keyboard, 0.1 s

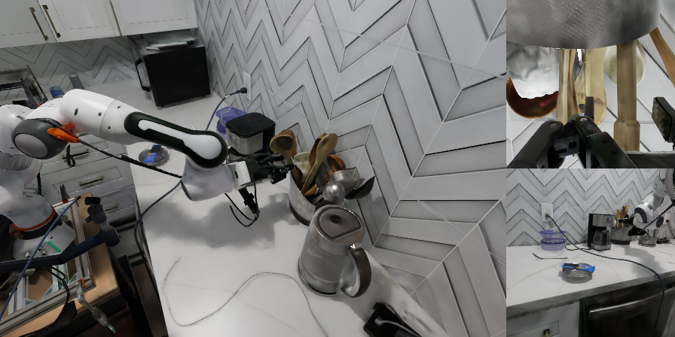R 111 535 656, 89 6 45, -45 2 89, 52. Camera 745, 0 65 76, 100 0 0

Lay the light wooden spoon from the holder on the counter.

> x3
